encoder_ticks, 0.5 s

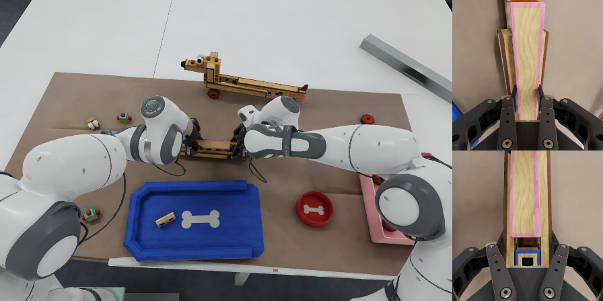R joints -11 35 43 -110 7 152 -70, 565 -1 25, 1 50 -87, 100 -1 1, 64. L joints -44 10 13 -128 -22 157 -97, 561 115 73, 28 -27 -92, 96 -1 29, 31. Camera 0 -1 975, 51 1 -86, 6 -100 2
1926,2445,2536,796,2128,3773,1255,64,1550,2156,2195,596,1797,3839,946,31

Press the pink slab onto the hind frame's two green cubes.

1928,2450,2536,797,2128,3777,1253,25,1578,2208,2201,708,1789,3672,936,0
